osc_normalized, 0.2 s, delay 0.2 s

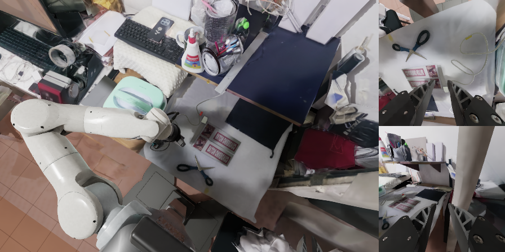R 254 -405 263, 90 35 -25, 37 -93 0, 29. L 337 167 148, 23 -18 -96, 21 97 -13, 28. Camera 187 17 966, 25 16 -95, 55 -84 0

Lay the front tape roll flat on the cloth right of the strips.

[0.000, 0.000, 0.000, 0.000, 0.000, 0.000, 0.31, -0.078, 0.245, 0.064, -0.024, 0.020, 0.200, 0.32]
